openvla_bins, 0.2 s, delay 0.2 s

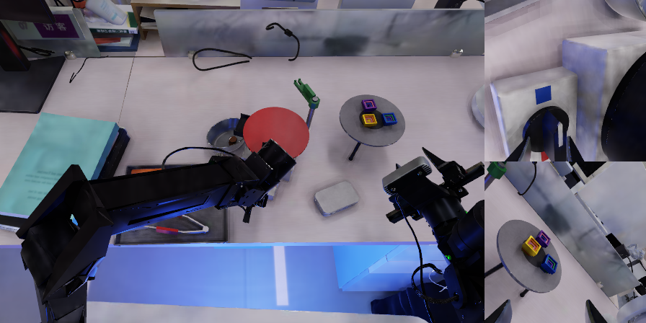R 308 0 601, -9 -75 66, 62 -56 -55, 49. L 42 42 755, 16 -2 99, 26 -96 -6, 24. Camera 722, 0 -51 -86

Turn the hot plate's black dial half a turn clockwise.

129 128 128 128 128 128 145 128 128 128 128 127 131 18
